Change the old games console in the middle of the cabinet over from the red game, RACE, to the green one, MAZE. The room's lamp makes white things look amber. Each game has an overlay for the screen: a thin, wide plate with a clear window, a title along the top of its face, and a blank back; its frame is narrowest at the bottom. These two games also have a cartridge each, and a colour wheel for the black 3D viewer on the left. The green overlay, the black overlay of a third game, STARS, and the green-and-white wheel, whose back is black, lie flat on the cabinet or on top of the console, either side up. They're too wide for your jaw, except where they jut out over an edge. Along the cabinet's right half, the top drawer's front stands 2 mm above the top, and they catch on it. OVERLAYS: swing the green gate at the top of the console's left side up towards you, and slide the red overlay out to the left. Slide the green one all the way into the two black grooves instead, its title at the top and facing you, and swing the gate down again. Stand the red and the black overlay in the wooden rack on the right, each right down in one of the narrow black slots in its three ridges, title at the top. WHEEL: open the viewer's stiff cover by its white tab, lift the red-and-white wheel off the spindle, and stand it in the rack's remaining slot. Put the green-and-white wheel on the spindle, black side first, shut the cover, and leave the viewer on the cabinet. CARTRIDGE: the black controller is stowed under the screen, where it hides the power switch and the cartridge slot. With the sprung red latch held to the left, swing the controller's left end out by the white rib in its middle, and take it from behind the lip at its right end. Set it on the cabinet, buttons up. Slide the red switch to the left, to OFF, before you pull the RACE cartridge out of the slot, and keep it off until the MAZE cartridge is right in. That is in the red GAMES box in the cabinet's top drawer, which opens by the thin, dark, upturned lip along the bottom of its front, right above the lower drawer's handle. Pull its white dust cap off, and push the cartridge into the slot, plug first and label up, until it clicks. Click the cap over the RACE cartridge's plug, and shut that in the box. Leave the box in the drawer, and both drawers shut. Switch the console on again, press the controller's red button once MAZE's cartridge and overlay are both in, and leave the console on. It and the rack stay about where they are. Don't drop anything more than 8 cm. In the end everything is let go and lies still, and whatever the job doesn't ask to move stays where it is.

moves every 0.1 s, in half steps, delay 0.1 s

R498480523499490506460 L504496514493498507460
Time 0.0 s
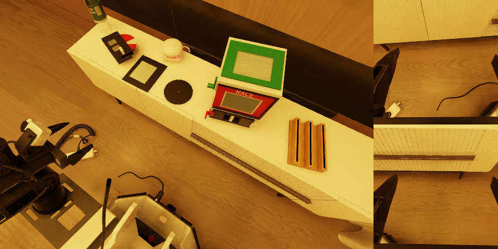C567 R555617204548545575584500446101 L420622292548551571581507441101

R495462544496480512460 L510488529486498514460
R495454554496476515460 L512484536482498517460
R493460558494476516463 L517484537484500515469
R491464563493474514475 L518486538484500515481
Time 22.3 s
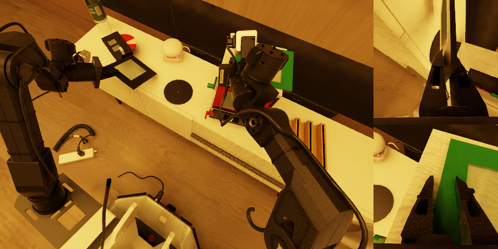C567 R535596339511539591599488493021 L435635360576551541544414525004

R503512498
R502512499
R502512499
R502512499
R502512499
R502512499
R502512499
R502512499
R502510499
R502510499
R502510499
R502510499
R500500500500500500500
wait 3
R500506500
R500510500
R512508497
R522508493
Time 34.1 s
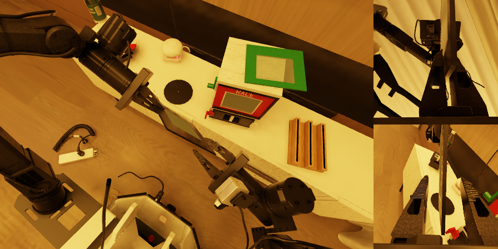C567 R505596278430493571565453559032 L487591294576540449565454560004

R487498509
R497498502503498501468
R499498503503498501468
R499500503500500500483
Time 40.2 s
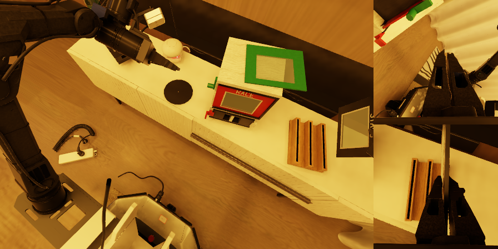C567 R620607286519566572597498476004 L494591325589532466504422437000

R524578496492506506497 L517526511529506490500
R511558498495504503497 L513522508518504495500
R505530497 L515524504519504492500
R502506499 L521526510528506488500
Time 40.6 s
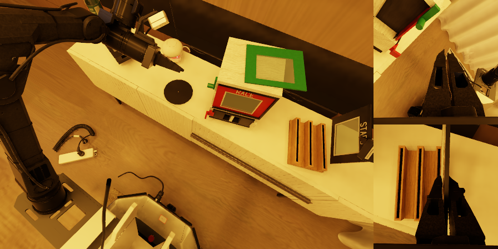C567 R623618285519570568596500473004 L497594327590532469497435424000

R501494502 L523532509531508489500
R500496500 L525534510531508489500
R500496500 L528532510530506487500
R500496500 L530532509531506485500
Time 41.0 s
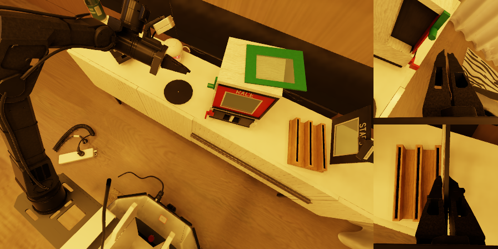C567 R624618286520570569596499473004 L503599329591530471487456411000

R500496500 L530532506529508483500
R500496500 L529534505528508484500
R500494500 L518524502516504492500
R500496500 L517520501513504491500
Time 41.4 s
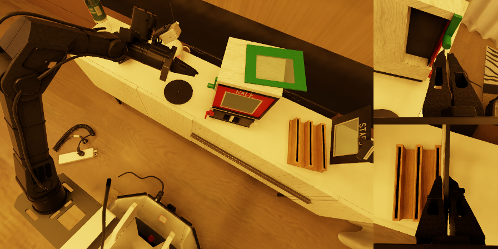C567 R624618286520570569596499473004 L508604330593526472479474406000

R500494500 L518514502518506488500
R500496500 L520518501517506489500
R500494500 L512516499508504494500
R500494500 L509510499508502494500
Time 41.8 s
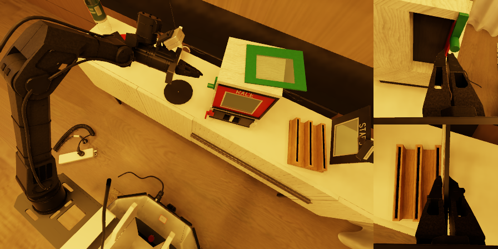C567 R624618286520570569596499473004 L511606331593522472474487404000

R500494500 L510508501510504493500
R500496500 L512512499511504491500
R500496500 L514516500509504492500
R500496500 L513514498512504492500
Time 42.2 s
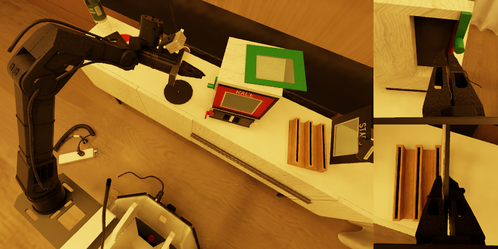C567 R624618286520570569596499473004 L513607332594518471472496404000

R500496500 L509510499507502496500
L502504499
hold
hold
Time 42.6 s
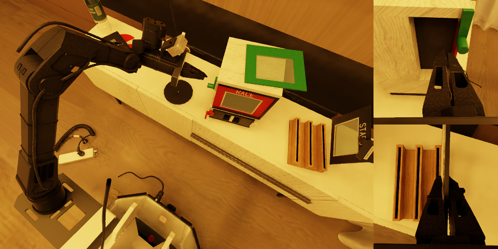C567 R624617286520570569596499473004 L514608332594517471471500404000

hold
hold
hold
hold
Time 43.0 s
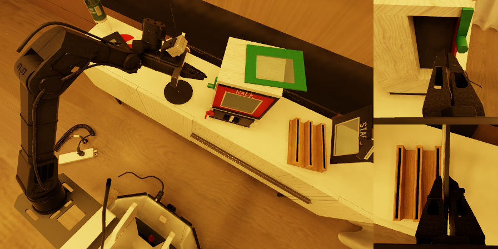C567 R624617286520570569596499473004 L514608331594517471471500404000

hold
R497500499501498502497
R494502502
R493504500503498501497
R494508499
R496512498
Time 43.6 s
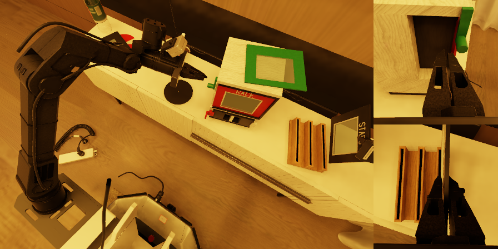C567 R623617286519569570597500474004 L514608331594517471471500404000

R499516498
R500516500
R500514500
R494512502
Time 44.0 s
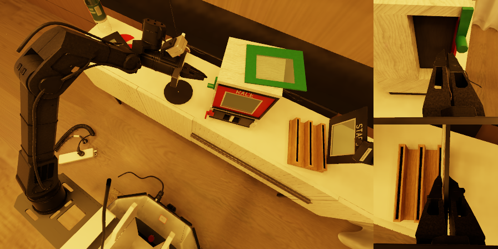C567 R623620285519568571597500474004 L514608331594517471471500404000

R489510505
R491512504
R497512502
R500514500
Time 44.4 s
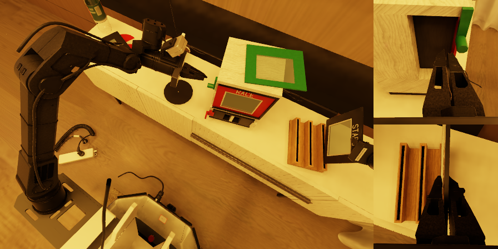C567 R622621286519568571597500474004 L514608331594517471471500404000

R503516498498502501497
R507518496
R505514497
R503510498
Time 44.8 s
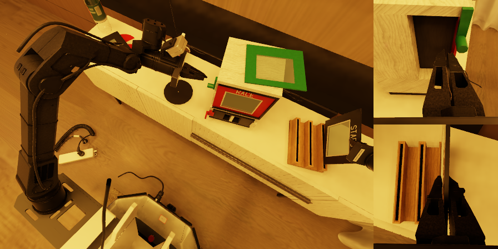C567 R622623286518569570597501474004 L514608331594517471471500404000

R502506499
R502504499
R502504499
hold
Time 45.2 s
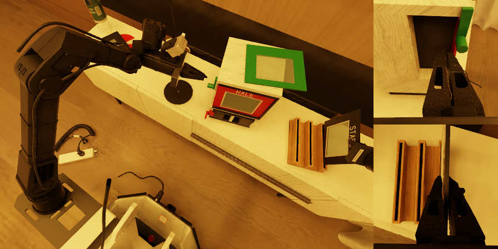C567 R622624286518569570597501474004 L514608331594517471471500404000

hold
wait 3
R497498485 L523500495
R493498471499500498497 L546498489
R495504484490502499497 L537502469
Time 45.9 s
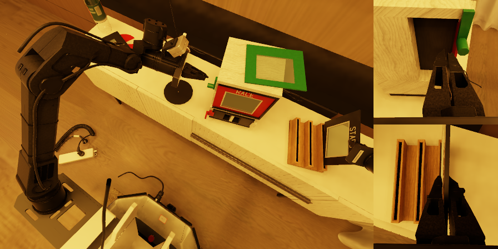C567 R622624284518569570597501474004 L516608331594517471471500404000

R498508508484500501497 L516510456
R500516522480500506497 L495506446
R503524522478500507497 L485490441
R501530516486498504497 L482468444
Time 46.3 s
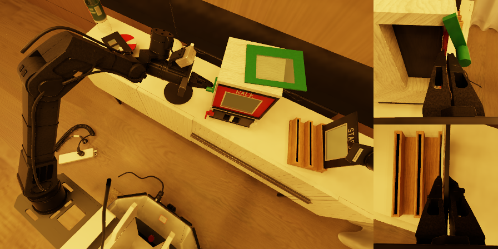C567 R622625286517577562596500473004 L519609322594518472471500404000

R500534507 L485458452
R497526502 L490448471
R497510502 L495444484
R498502501500500500519 L494488509503500501530
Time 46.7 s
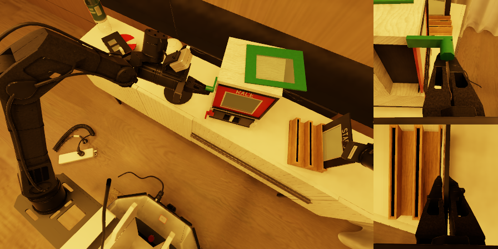C567 R622630286516579560596500474004 L516602315594518471470499405000

R498500501500500500519 L492530527503500501530
R497502499500500500513 L493544529499498503521
R494506499 L498560530
R493506497 L501564531502500503500
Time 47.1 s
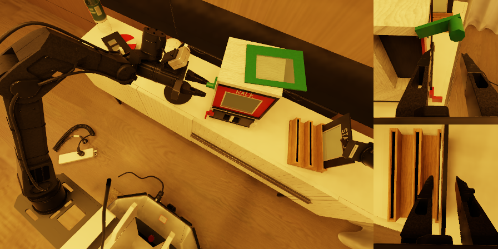C567 R623628287517577561597499474021 L515606319594518470470500405030

R495508496 L502550525
R492484481 L509544521
R489464469 L515536519
R491454465 L516540521501498502500
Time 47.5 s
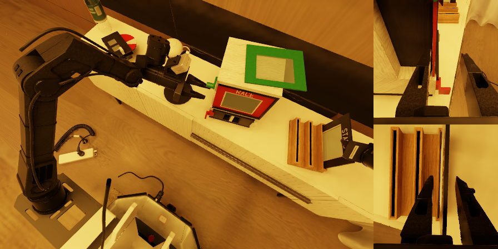C567 R622627285517578561597499474021 L516615323593520471470500405030

R493466476 L510532512
R493476478 L506512508
R490482478 L502502506
R492486477 L501498504
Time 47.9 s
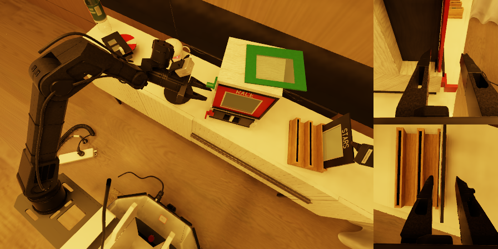C567 R621619281517577561597499474021 L518620324593521471470499405030

R492488481 L501498504
R495488484 L501498504
R493492486
R494496487 L501498504
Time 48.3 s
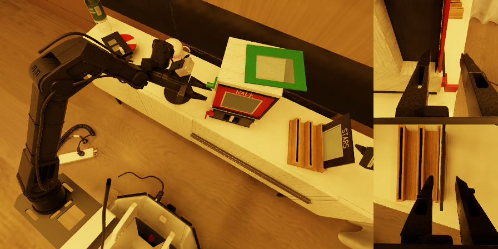C567 R620616279518577561597499474021 L518620324593521471470499405030

R494496487
R494496487
R495498489
R494502492
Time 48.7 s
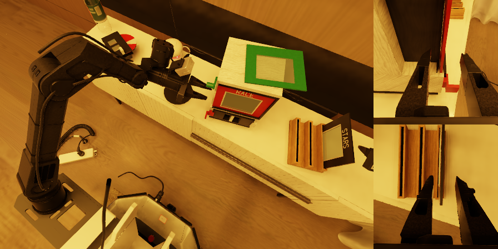C567 R620614277518577561597499474021 L518620325593521471470499404030

R496506493
R497508495
R497508495
R497508495
R497508495
R497508495
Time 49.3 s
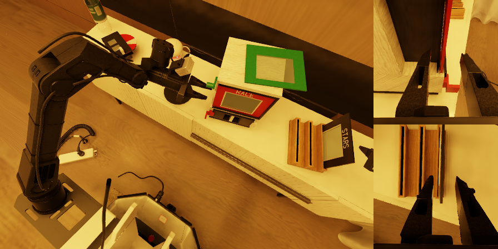C567 R620614277517577561596499474021 L518620325593521471471499404030

R498506497
R499504498
hold
hold
R469496504497490499511 L517500493
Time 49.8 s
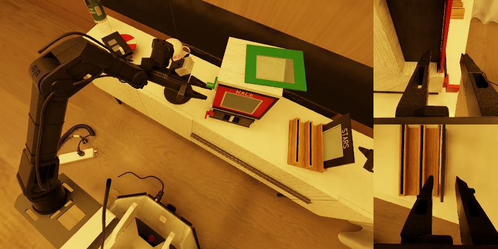C567 R620614277517578561596499474021 L518620325593521471471499404030

R440490506498480497511 L534502487498502501500
R425486509499478498506 L542502480
R421478511501478497500 L537502483
R420476510501476497500 L532500486
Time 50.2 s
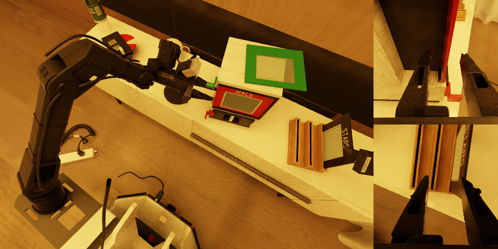C567 R608613277510579560599497487032 L524620323593521471470500404030

R423480510502476499500 L527500490
R425478509502476499500 L516500492498502501470
R422480509502476499500 L506500494498502501470
R425482509502476499500 L502500496498500501485
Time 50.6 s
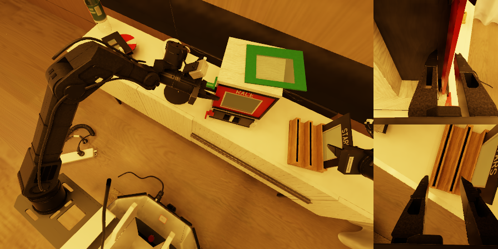C567 R595610279501579562600496503032 L527620322593521470470499405004

R425480509502476499500
R422478509503474501500
R425480509504476499500
R425480509504476499500
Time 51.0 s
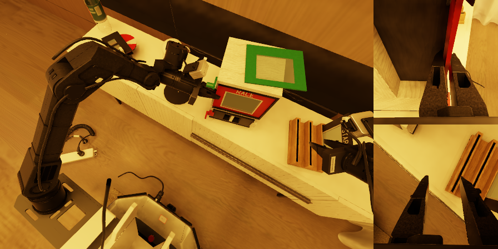C567 R583607280493578562598495517032 L527620322593521470470499405004

R420480510506474501500
R425480509506476501500
R425480509506474501500 L486498504
R421480511506472501500 L469498511
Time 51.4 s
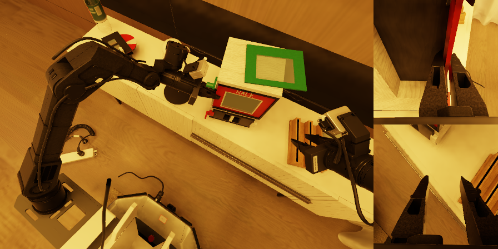C567 R569604282483576563594493533032 L527620322593521470470499405004

R428482511506476501500 L463496513
R427484512506476501500 L447498518
R422486513506472501500 L435498521
R428488514506474501500 L437498520
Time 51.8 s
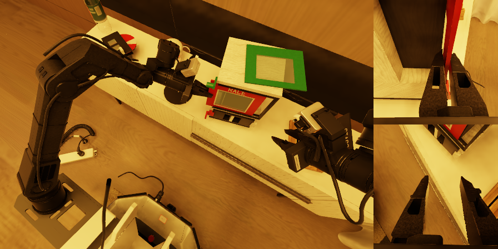C567 R554601284471574561586492550032 L518620325593522470470499405004

R429492516504476499500 L435498521
R425496516504474499500 L429498523
R423496515503474501500 L429498523
R425502516503476501500 L429498523
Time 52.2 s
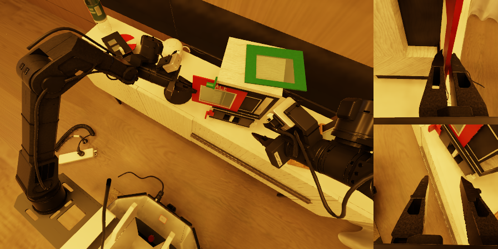C567 R543600287464572558578489562032 L507620328593522470470499405004

R421506519503474501500 L427496524
R423510517502474499500 L429496523
R423516517499476498500 L431496522
R421520519499476498500 L427496524
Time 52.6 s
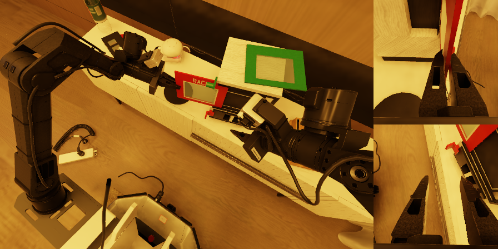C567 R530600290456572553567487573032 L494620333593522470470499405004

R425520516501476497500 L432494524
R453514509499486498500 L436508501504500499497
R478508503 L441516479509504499497
R494502502 L461510478504504499497
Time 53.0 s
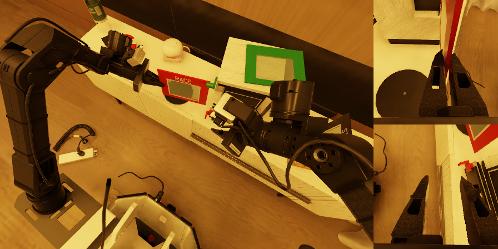C567 R519604292451573547558487581032 L480624334593524471469503405004

R496498501 L489508462501508502497
R496498501 L508510440508512502497
R496498501 L515512428507514503497
L531498431504520499497
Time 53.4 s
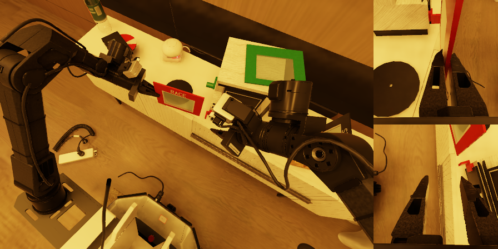C567 R519604292451573547558487581032 L479628325590530467464505407004

L543486442502522499497
L548478454503522498497
L533482471502514496497
L530482480501512494497
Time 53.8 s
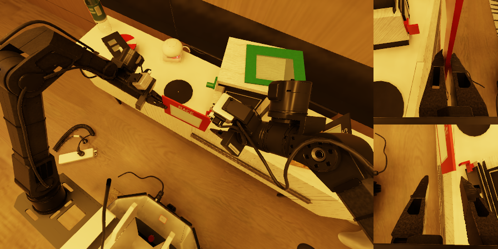C567 R518604292451573547557487581032 L486627316585532457453506412004

L531484485503512493497
L531482485503512493497
L524484486503510493497
L521484488501508494497
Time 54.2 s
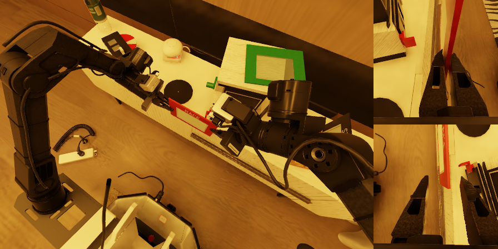C567 R518603292451573547557487581032 L490626314582532453448508415004

L518486491501508494497
L516488492500506493497
L514488493500506493497
L515488490501506494497
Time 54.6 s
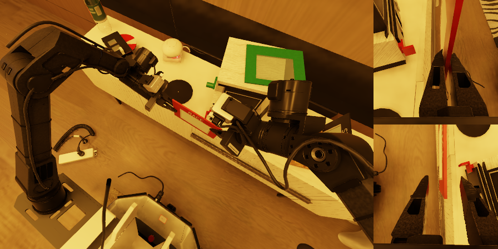C567 R518603292451573547557487581032 L494625312581531450445511417004

L514486493499506496497
L508488494499504496497
L505490497
L502492496
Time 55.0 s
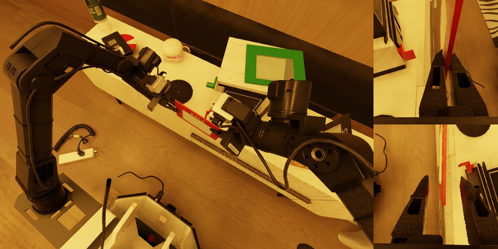C567 R518603292451573547557487581032 L495625312580531449443511418004

L502492496
L502492496
L502492496
L501492497
L501492497
L501492497
L501492497
L501492497
L501494497
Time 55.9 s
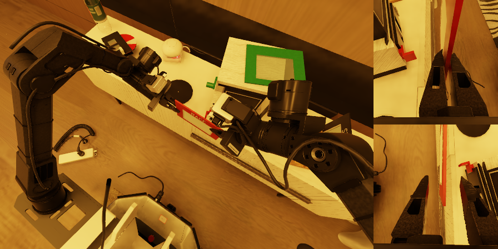C567 R518603292451573547557487581032 L495624312580530448443512419004

L501496497
L501496497
L502496499
L502496499
L501496497
L501496497
L501496497
L500496500
L500496500
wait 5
R484520515
R468540531496498498500
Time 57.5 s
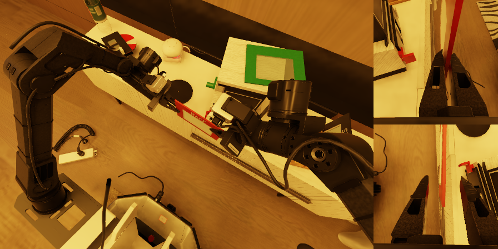C567 R518603293451573548558486580032 L495624311580530448443512419004

R467544527494498499500
R468546521494498499500
R473544520
R480528513
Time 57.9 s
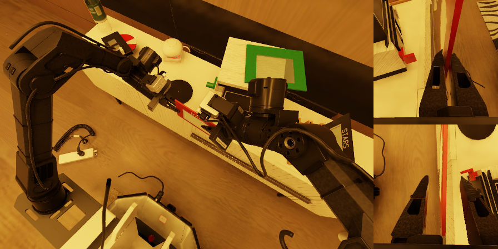C567 R512611298451574546557487581032 L495624312580530448443512419004

R492516506
R497508499498500501469
R500504500500500500469
R500502500500500500483
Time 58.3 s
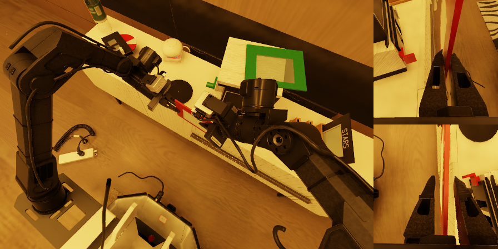C567 R511613299451574546557488581004 L495624312580530448443512419004

hold
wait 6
L500500500500500500533
L500500500500500500533
L500504500501500502523
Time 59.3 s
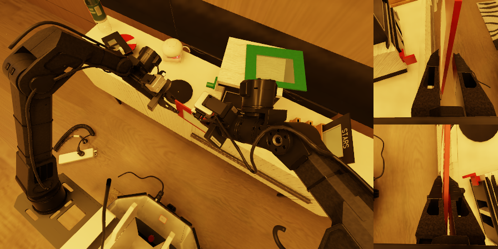C567 R511614299452575545557488581004 L496623312580529448443513419031

R501496502 L500506500499500503505
R501496502 L500506500
R501496502 L500506500
R501496502 L499506498
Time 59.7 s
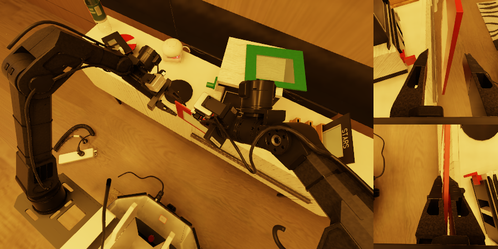C567 R511614299451575545557488581004 L496623312580529448443513419036

R500496500 L480500513
R500494500 L458492528
R501494502 L448486541
R501494502 L450488540
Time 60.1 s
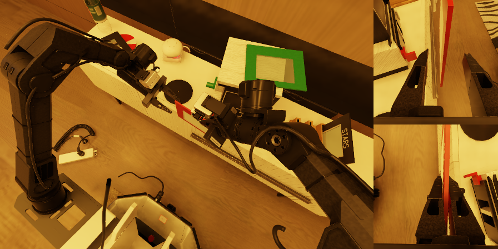C567 R511614299451575545557488581004 L489620315580529447442514420036

R529494490498506504497 L481512544499492513537
R557492481494514506497 L510534548500488522537
R581488478492520506497 L526542547504490521522
R556486487498512504497 L519528528502494513500
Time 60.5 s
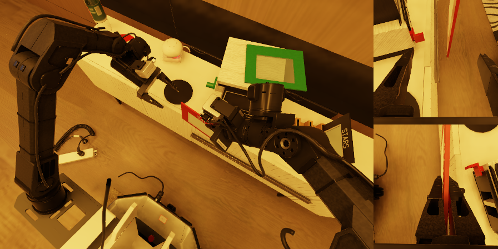C567 R518614296451575545563494578004 L488624324579538453446507416072

R554484484498512504497 L518526527501492512500
R560486475494516506497 L522534536500488519500
R574490470492520506497 L526540543503488519500
R577484471493522504497 L525540541502486521500
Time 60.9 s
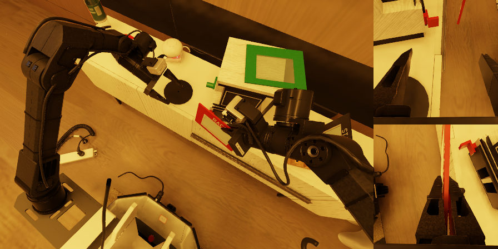C567 R529613292453575546570500571004 L492629331578548459452502412072

R577484468493524504497 L524538539502484521500
R574482468494524506497 L524536537502484518500
R574482468495526503497 L525538534502484518500
R576484466495530503497 L525540534502482521500
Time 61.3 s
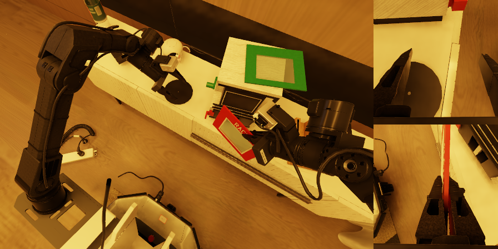C567 R543611286458576550580506559004 L496635338574559469463497407072

R567484470497526502497 L523536531502484518500
R569482474498528501497 L523536531501482516500
R572482474498530501497 L524538532502478518500
R559484480499524498497 L519532526503482515500
